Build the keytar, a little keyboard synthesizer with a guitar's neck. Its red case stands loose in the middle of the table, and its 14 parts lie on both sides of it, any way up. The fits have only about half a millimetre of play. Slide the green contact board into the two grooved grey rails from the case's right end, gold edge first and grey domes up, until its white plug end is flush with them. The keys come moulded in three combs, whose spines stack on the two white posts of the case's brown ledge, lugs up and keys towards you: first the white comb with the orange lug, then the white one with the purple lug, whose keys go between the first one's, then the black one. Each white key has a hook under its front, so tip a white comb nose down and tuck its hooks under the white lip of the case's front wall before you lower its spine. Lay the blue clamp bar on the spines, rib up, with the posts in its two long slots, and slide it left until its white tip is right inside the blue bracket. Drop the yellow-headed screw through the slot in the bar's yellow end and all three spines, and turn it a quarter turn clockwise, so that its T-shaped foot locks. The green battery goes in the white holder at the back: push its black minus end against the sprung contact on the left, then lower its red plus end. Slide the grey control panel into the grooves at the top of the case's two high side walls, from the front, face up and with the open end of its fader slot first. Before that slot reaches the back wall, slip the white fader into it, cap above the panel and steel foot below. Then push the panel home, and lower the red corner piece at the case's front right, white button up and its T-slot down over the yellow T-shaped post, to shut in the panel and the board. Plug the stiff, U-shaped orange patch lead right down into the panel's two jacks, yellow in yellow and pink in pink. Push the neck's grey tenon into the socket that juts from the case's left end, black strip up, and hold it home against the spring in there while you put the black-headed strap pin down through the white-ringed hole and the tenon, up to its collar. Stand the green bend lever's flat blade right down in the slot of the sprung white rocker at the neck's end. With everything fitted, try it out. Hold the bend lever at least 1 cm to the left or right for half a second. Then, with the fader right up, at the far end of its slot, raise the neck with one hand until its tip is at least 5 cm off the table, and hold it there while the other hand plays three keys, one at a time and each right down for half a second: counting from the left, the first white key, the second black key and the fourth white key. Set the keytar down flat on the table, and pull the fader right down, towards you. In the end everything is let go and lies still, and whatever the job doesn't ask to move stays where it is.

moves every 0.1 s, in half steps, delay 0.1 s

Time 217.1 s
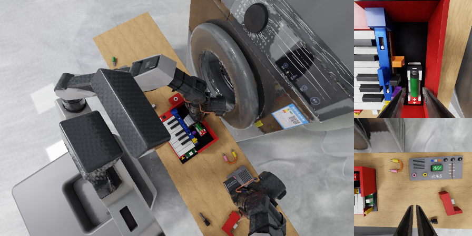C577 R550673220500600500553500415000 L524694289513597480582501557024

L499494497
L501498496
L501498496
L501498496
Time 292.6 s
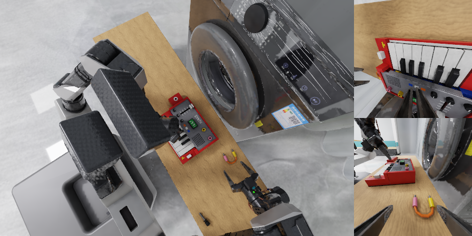C577 R561697243462553576589499545074 L505687281558581504447535577000

R518514505
R513512502
R513510502502502501500
R515510503
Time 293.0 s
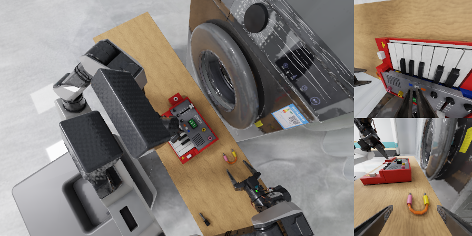C577 R564698244462551577589499545074 L505687281558581504447535577000

R515512503502502501500
R511510502
R503506499
R501504498
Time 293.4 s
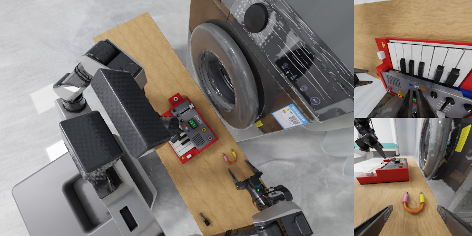C577 R566700244462550578590498544074 L505687281558581504447535577000

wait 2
R493516510499502502500
R488528518499504502500
R482524517
R482518517
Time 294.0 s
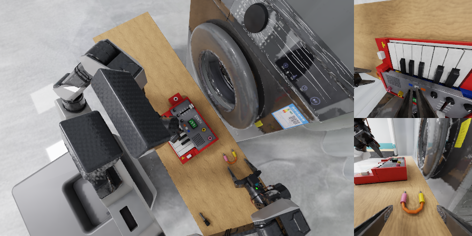C577 R566702246464550579591500542074 L505687281558581504447535577000

R488516518
R489514521
R490510512
R491508511
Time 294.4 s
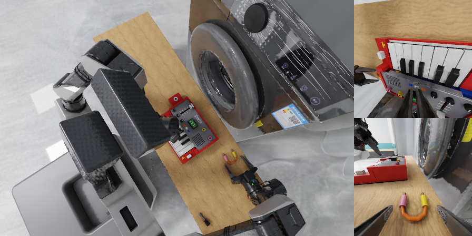C577 R564705249464550579591500542074 L505687281558581504447535577000

R492510512
R491510513
R492510512
R493508510
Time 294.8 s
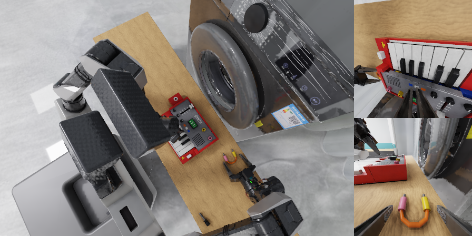C577 R563706251464550579591500542074 L505687281558581504447535577000

R493508510
R493506507500500500496
R495504504
R496502502
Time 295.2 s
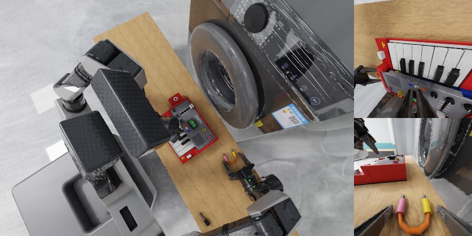C577 R562707252464550579591500542071 L505687281558581504447535577000

hold
hold
hold
R497502501500498500474
R497502501500500500474
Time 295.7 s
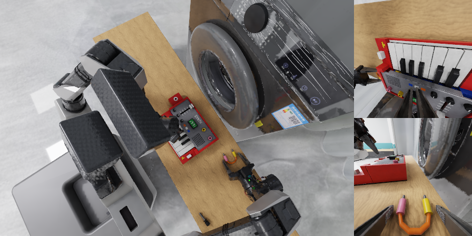C577 R562707253463550579591500542060 L505687281558581504447535577000

R500502500500500500485
R500502500500500500487
R500502500500500500487
R501502498500500500487
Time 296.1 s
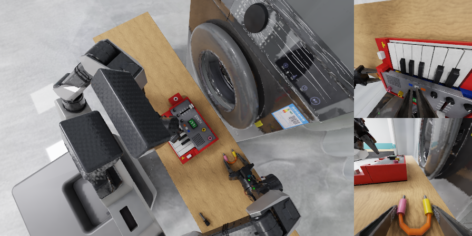C577 R562707253464549579591500542058 L505687281558581504447535577000

hold
hold
hold
hold
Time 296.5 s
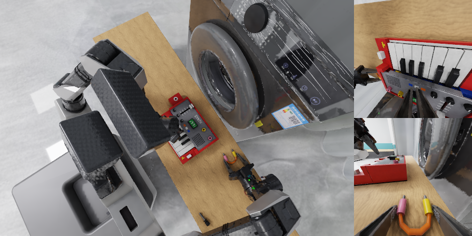C577 R562707253463549579591500542058 L505687281558581504447535577000

R498472499498498499490 L496490507497492501500
R497442501 L491478513496482499500
R501414506501498496490 L490468520496480499500
R507434507504498493490 L493478510496490499500
R498454511501490484490 L490488520493482500500
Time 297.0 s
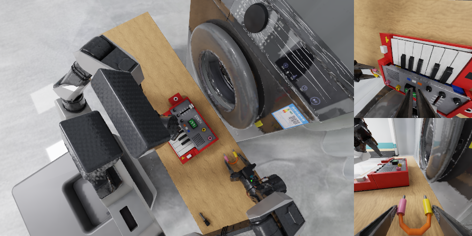C577 R562697253463551578590498544058 L504683284558581507439538570000

R484468513494482477490 L483494530490468501500
R480466520494476472490 L476496537492462502500
R481464526496474469490 L478492538490462501500
R483470522495476471490 L478494538490464501500
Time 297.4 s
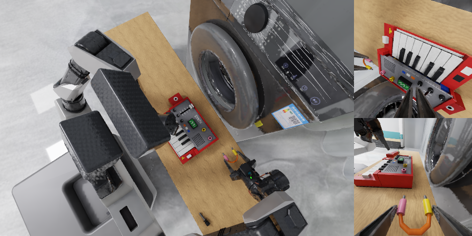C577 R559695254463561570582487555058 L500682288556582513426542552000

R480470523495476471490 L480494542490464501500
R479472522495476471490 L478494541490462501500
R477472521495476471490 L478492541490462501500
R477472521494476472490 L479494539490464501500
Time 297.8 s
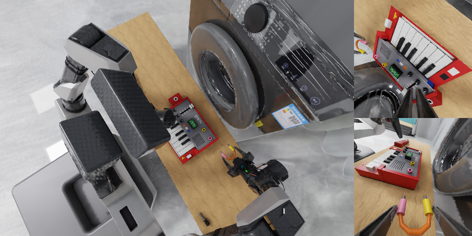C577 R555692258467574558566474571058 L495681296550584521414546523000

R479470522497476472490 L480494542490462501500
R477470524497474472490 L477494542490462501500
R477472521495474471490 L478492541490462501500
R477472524495476471490 L478492541488462500500
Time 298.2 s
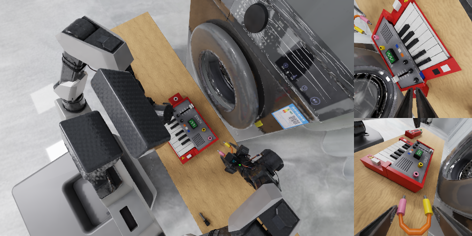C577 R552689261474584548546466582058 L491680303543586526411546495000

R476472522497476472490 L478492541488462500500
R476474522496476473490 L480492542490462501500
R479474522495476471490 L479494539489464502500
R479474522495474471490 L480494537487462501500
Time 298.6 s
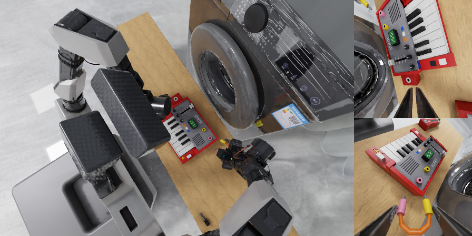C577 R548687263483590540527465590058 L487680310536588529415545471000

R476472522497474472490 L481492540488462500500
R476474522496476473490 L481490540488462500500
R476474522496476473490 L479492539488462500500
R476474522497474472490 L482492538488462500500
